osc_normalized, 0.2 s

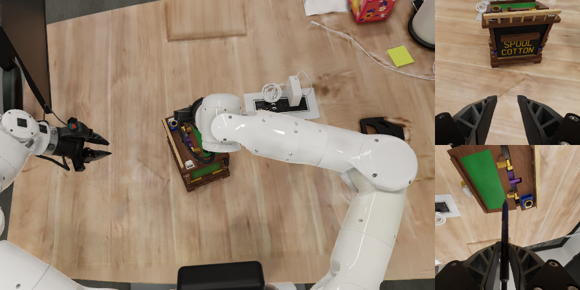R 498 21 310, 57 17 -81, -3 98 19, 9. L 459 290 190, 13 -63 -76, -98 -20 0, 26. Camera 16 -1 1169, 40 -2 -91, -7 -100 -1

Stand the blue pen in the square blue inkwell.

[0.062, 0.263, 0.052, -0.159, -0.103, 0.247, 1.00, 0.000, 0.000, 0.000, 0.000, 0.000, 0.000, 0.35]
